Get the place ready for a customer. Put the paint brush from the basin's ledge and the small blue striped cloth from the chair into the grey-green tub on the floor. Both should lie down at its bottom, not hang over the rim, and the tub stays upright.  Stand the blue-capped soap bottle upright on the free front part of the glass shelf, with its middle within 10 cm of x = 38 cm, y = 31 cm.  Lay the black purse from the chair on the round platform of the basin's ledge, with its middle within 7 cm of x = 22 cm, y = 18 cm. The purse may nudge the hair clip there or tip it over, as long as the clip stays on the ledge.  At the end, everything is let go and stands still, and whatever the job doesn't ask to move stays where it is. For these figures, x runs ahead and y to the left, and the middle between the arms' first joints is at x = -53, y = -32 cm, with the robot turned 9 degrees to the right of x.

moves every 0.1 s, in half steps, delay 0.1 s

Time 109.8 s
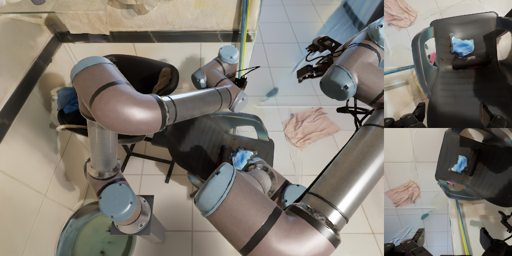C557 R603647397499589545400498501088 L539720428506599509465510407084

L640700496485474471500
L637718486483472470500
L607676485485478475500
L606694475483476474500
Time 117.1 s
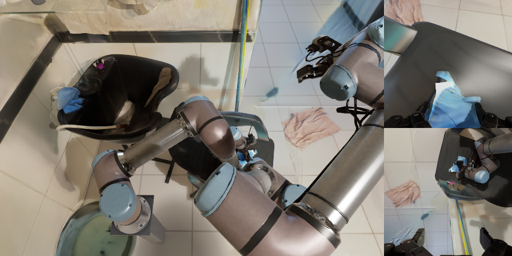C557 R603647397499589545400498501088 L585823408544590502514495401061

L496490502500500500460
L498494502500500500460
L496498502500500500460
L496500502500500500460
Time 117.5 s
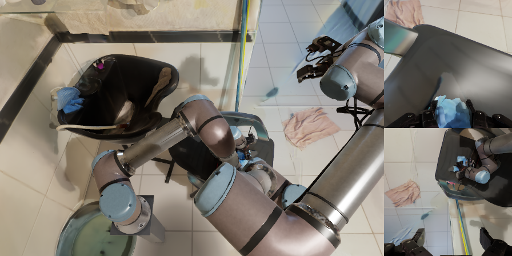C557 R603647397499589545400498501088 L584822408544590502514495401047

L498500502500500500460
L498500502500500500460
hold
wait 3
L495464507
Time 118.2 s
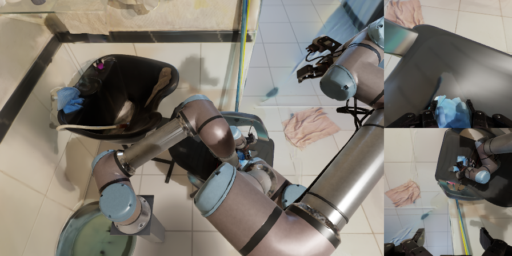C557 R603647397499589545400498501088 L584822408544590502514495401047

L489428511
L486382518
L484346524
L478326522
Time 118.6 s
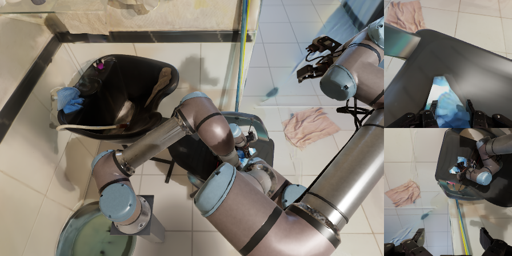C557 R603647397499589545400498501088 L583813409544590502514495401047

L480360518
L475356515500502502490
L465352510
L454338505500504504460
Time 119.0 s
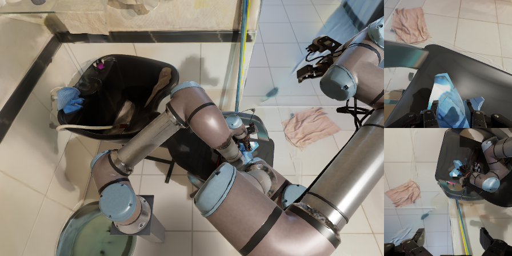C557 R603647397499589545400498501088 L581795411543590502513495401039

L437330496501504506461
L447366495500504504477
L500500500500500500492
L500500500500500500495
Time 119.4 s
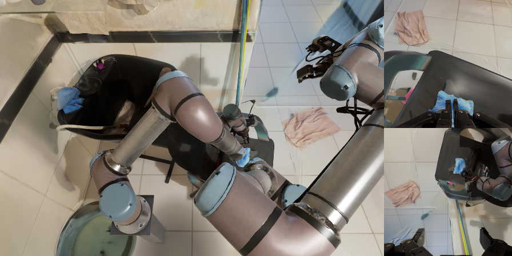C557 R603647397499589545400498501088 L575778411542591501512496401001

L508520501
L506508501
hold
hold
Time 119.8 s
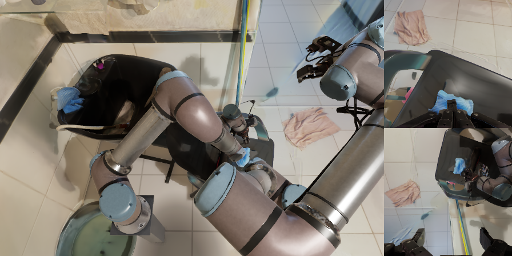C557 R603647397499589545400498501088 L576780411542591501512495401000

hold
L502504500500508502515
L502510496502516502515
L499522490503532506529
L497530486505542508529
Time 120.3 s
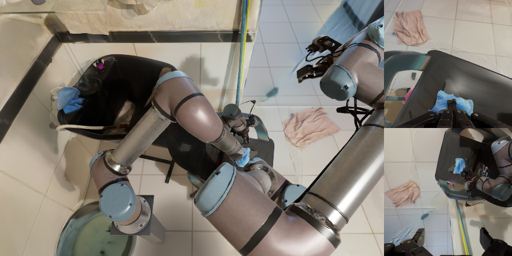C557 R603647397499589545400498501088 L576781410541591500508496400013

L494538484507552509532
L494542482507558509529
L495534486507546507518
L495534486507548505529
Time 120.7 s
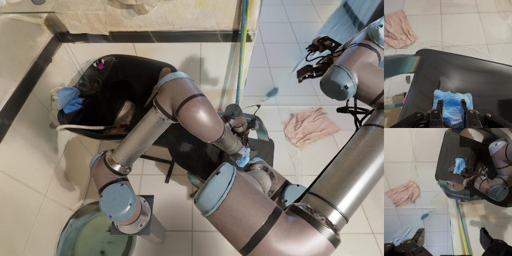C557 R603647397499589545400498501088 L576786408537593494486499401041

L495536486507550505518
L495528488505540506514
L495532486507544505529
L495534486509548505517
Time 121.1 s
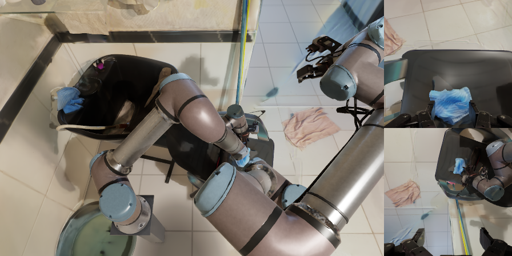C557 R603647397499589545400498501088 L575789406533594489468501405059

L497528488506540503514
L497532486509546505529
L496534484509550505517
L497528488506540503515
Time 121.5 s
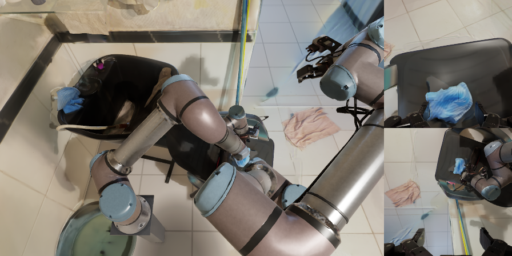C557 R603647397499589545400498501088 L575793405529595487451503413073

L497532486508544503515
L497532486508546503500
L497528488508538501500
L497530486508542501500
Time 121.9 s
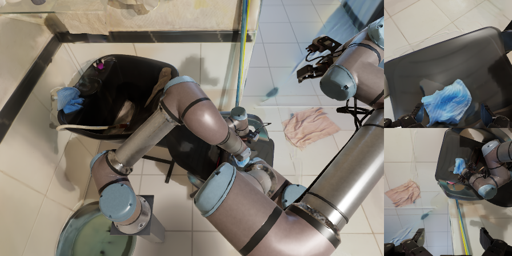C557 R603647397499589545400498501088 L574797403525596485436505424088

L497530486508542501500
L497528488508540501500
L497528488508540501500
L497526488508538501500
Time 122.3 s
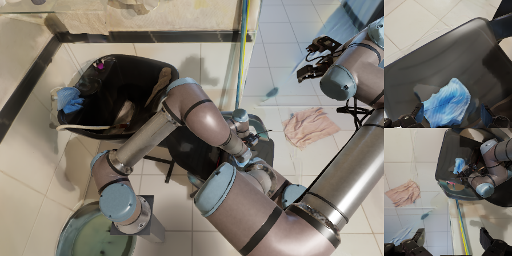C557 R603647397499589545400498501088 L574800402522596484424507436088

L497526490508536501500
L497524490506534499500
L497522492506530499500
L497520492506528499500
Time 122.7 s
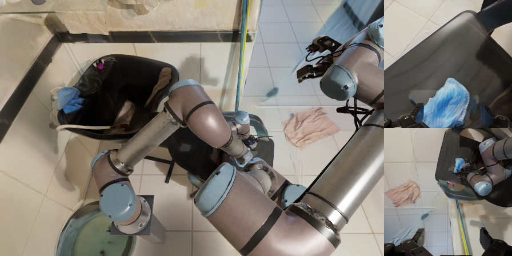C557 R603647397499589545400498501088 L574803400520597484415509448088

L497518492506526499500
L497516494506524499500
L497516494504522500500
L499514494504520500500
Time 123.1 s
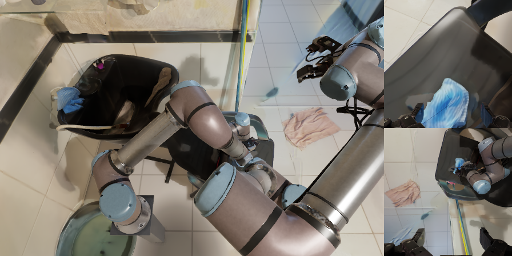C557 R603647397499589545400498501088 L573805399518597484410510457088

L500512496502516500500
L500510496502514500500
L500510496502512500500
L500508496502512500500
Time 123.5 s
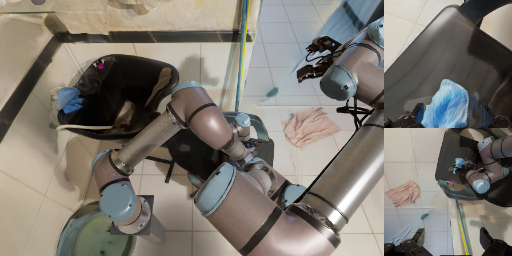C557 R603647397499589545400498501088 L573807399517597483407510464088

L498508496504512500500
L498508498504512500500
L498508498504512500500
L498510498502512500500
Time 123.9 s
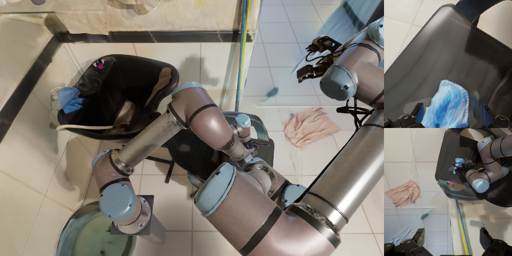C557 R603647397499589545400498501088 L573807398517597484406511468088

L498510496502512500500
L498510496502510500500
L500508496502510500500
L500508498502510500500
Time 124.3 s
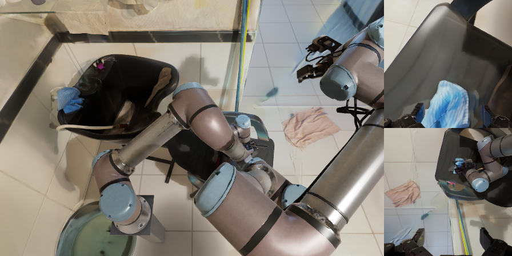C557 R603647397499589545400498501088 L573808398516597484404511473088

L500508498502510500500
L500506498502508500500
L500504500
hold
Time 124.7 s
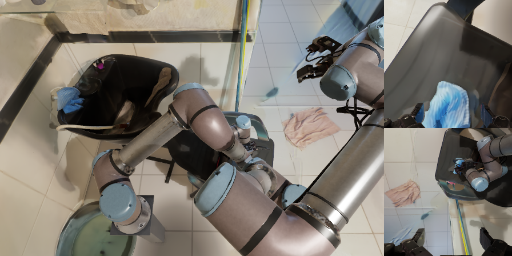C557 R603647397499589545400498501088 L573809397516597484404512476088

hold
hold
hold
L500508498500502500500
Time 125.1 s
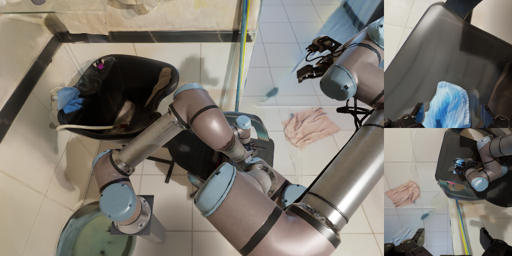C557 R603647397499589545400498501088 L573809398516597484403512477088

L502516498500504500500
L504524496502506500500
L506528495502506500500
L506530495502506500500
L506530495502508500500
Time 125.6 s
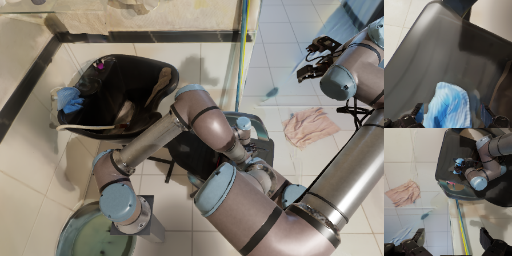C557 R603647397499589545400498501088 L573812397515598484403512480088

L506530495502508500500
L506528497502506500500
L506528497502506500500
L506528495502506500500
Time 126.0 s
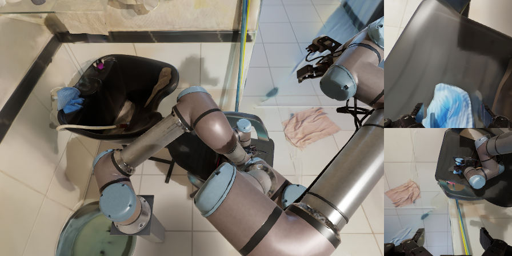C557 R603647397499589545400498501088 L574816397515598485402512483088

L506530495502508500500
L506530495502508500500
L506532495502508500500
L506530495502508500500
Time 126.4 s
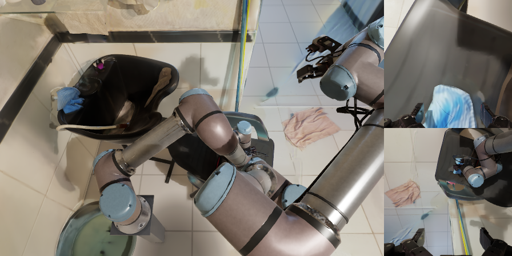C557 R603647397499589545400498501088 L574820396514598485402512486088

L506530495502506500500
L506528495502506500500
L506526497
L506524497
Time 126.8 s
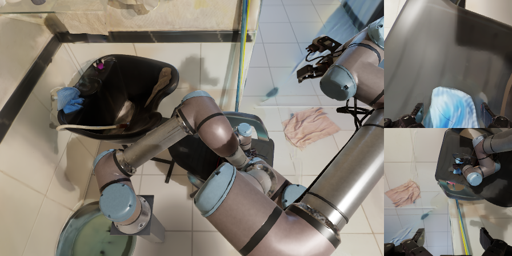C557 R603647397499589545400498501088 L575823395513598485401512489088

L504516498
L504514498
L502512498
L502510500
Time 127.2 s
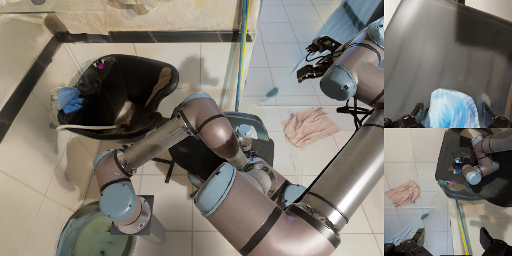C557 R603647397499589545400498501088 L575825395513598485401512490088

L502508500
L502506500
L502506500
L502504500
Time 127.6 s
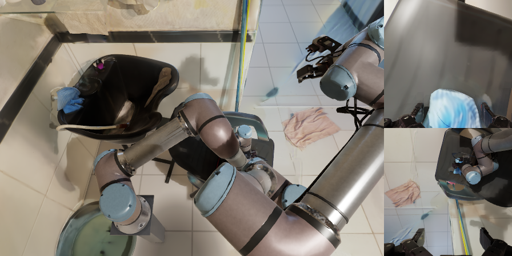C557 R603647397499589545400498501088 L576827395513598485401512490088

L502504500
hold
L502504500
hold
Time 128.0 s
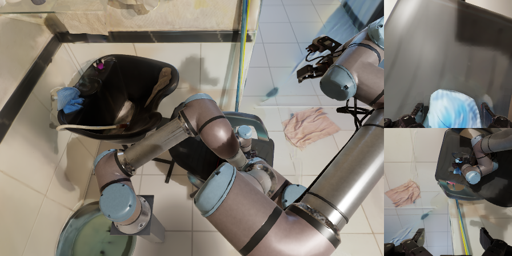C557 R603647397499589545400498501088 L576827395513598486401512490088

L500502498
L500502498
L500502498
L500504500
hold
L500504500
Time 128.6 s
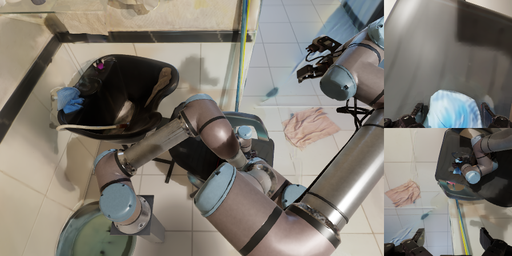C557 R603647397499589545400498501088 L576828395514598486401512490088

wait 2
L500502500
L500502500
L500504500
hold
L500504498
L500504498
L500504498
L500504498
L500506498
L500500500
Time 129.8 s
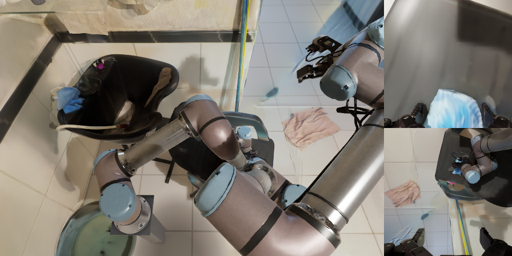C557 R603647397499589545400498501088 L576829395514598486401512490088

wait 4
L498498500
L498496500
L498494500498500500493
L498492500500500500493
L498492500500500500488
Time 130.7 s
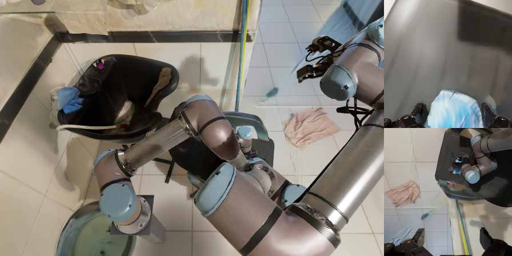C557 R603647397499589545400498501088 L576829395514598486401512490088

L498492500500500500488
L496494500500500500488
L496494500500500502489
L494496501498500502487
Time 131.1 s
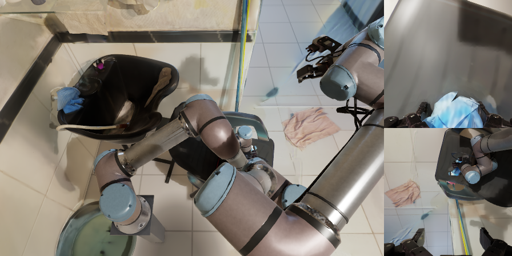C557 R603647397499589545400498501088 L577828395514598486401513490077

L494494501498500502488
L494494501500500502482
L494494503500500500483
L496494502500500500475
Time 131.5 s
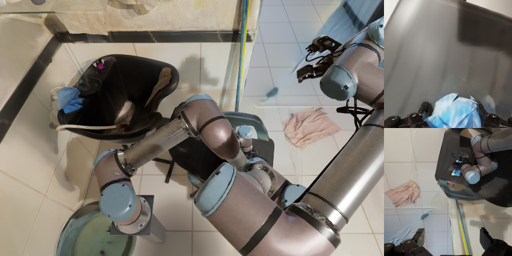C557 R603647397499589545400498501088 L577827395514598485401512490073

L496494502500500500477
L496496502500500500470
L494496503500498500475
L494498501500498500463
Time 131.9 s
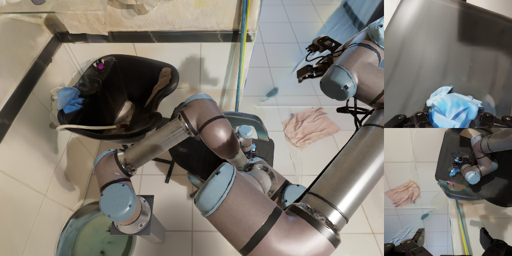C557 R603647397499589545400498501088 L577827395514598486401512490064

L494498501500498500463
L496498500500500500460
L496498500500500502460
L496498500500500502460
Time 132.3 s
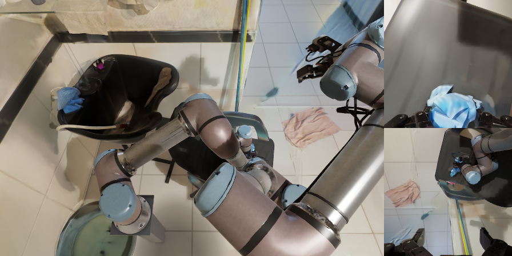C557 R603647397499589545400498501088 L576826395514598486401513489062

L496498500
L496498502
hold
hold
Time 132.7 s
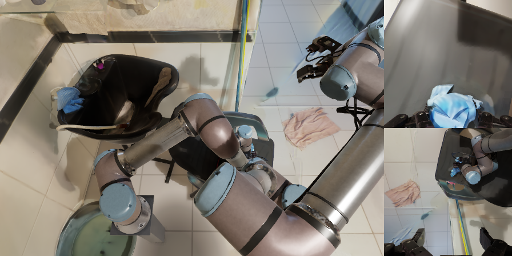C557 R603647397499589545400498501088 L576826395514598486401512489062

hold
hold
L498496500
hold
hold
hold
hold
hold
L500500500
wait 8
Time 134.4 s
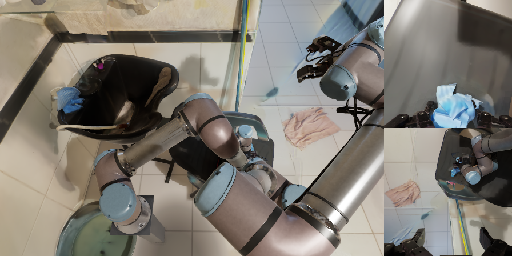C557 R603647397499589545400498501088 L576826395514598486401512489059

L498500500500500500460
L498502498500500500460
L496502498500500500460
L496502498500500500460
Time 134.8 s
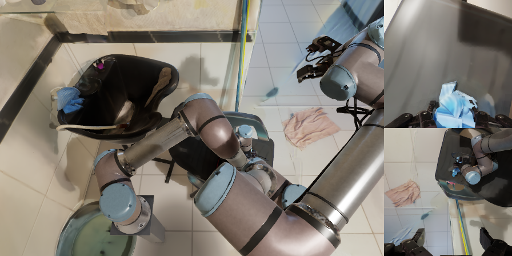C557 R603647397499589545400498501088 L577826395514598486401513489051

L496502498500500502460
L494502497498500502460
L494502497498500502460
L494504497498500502460
